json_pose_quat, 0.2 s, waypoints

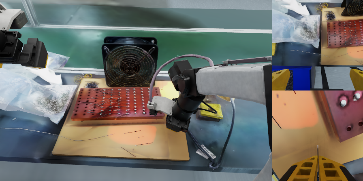R 295 -115 50, 14 16 -98, 95 -30 8, 0. L 272 280 307, 44 1 -90, 2 -100 0, 94. Camera -72 -14 573, 71 4 -71, 5 -100 0
{"right": {"position": [0.295, -0.115, 0.050], "rotation": [0.024, -0.799, -0.592, -0.103], "gripper": 0.000}, "left": {"position": [0.272, 0.280, 0.307], "rotation": [0.002, -0.975, -0.010, -0.224], "gripper": 0.094}}

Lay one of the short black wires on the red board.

{"right": {"position": [0.314, -0.104, 0.100], "rotation": [0.005, -0.796, -0.589, -0.141]}}
